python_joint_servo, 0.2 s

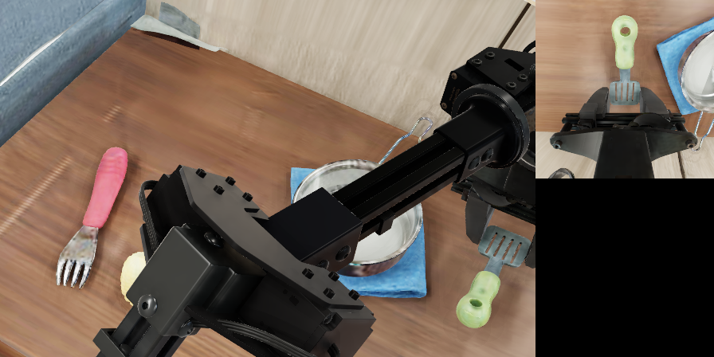R joints -18 49 -41 1 81 -21, 445 -146 45, 0 0 -100, -2 100 0, 33. Camera 35 -181 579, 54 31 -78, 50 -86 0
arm.servo_j([-0.322, 0.853, -0.724, 0.013, 1.419, -0.358])
arm.gripper.move(0.033)

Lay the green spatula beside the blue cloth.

arm.servo_j([-0.331, 0.882, -0.711, 0.013, 1.378, -0.340])
arm.gripper.move(0.000)
